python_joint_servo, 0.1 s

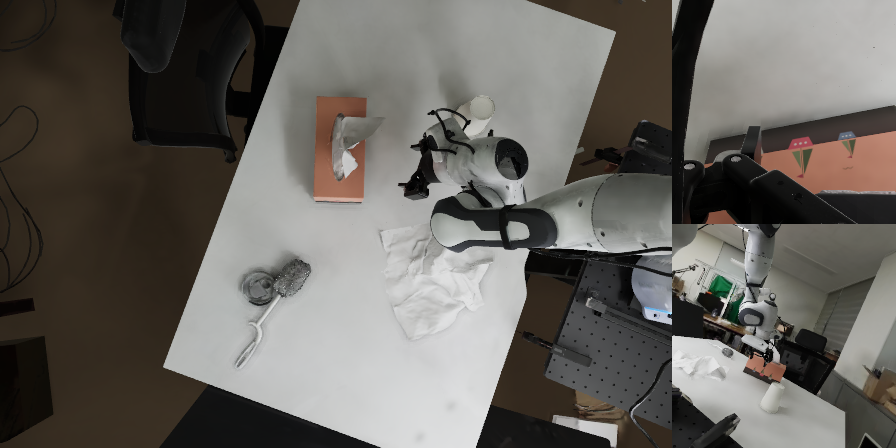R joints 2 34 4 -123 51 181 -52, 634 -8 118, 39 4 -92, -9 100 0, 88. Camera 708 237 1269, 2 -5 -100, -91 -41 0
arm.servo_j([0.027, 0.585, 0.073, -2.139, 0.896, 3.155, -0.913])
arm.gripper.move(0.088)

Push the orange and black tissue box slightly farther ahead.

arm.servo_j([0.057, 0.711, 0.056, -2.015, 0.875, 3.162, -0.879])
